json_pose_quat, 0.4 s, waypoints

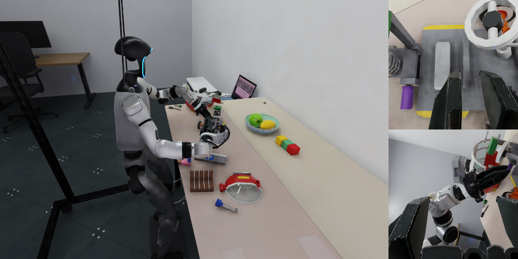R 316 -103 137, 37 91 19, 24 11 -96, 60. L 379 87 58, 63 -32 -71, -49 -87 -4, 18. Camera 69 -845 587, 20 83 -53, 97 -23 0
{"right": {"position": [0.316, -0.103, 0.137], "rotation": [0.741, -0.632, 0.063, -0.218], "gripper": 0.060}, "left": {"position": [0.379, 0.087, 0.058], "rotation": [0.080, 0.892, -0.241, 0.375], "gripper": 0.018}}

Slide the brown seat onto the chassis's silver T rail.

{"right": {"rotation": [0.741, -0.632, 0.062, -0.218], "gripper": 0.057}, "left": {"position": [0.378, 0.087, 0.057], "rotation": [0.081, 0.892, -0.240, 0.373]}}
